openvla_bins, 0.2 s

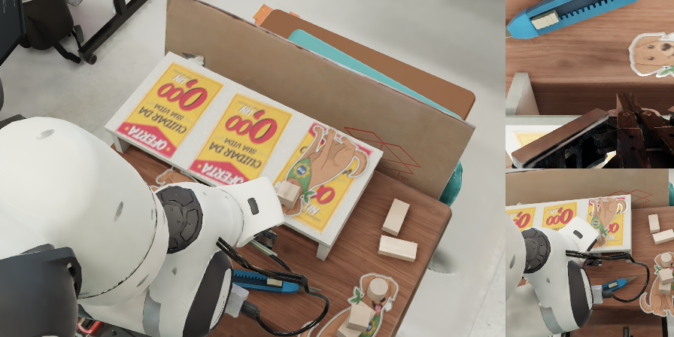R -8 90 960, 22 11 97, -88 -41 25, 2. Camera 962, 0 -51 -86

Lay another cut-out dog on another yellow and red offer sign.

130 130 140 130 130 128 8
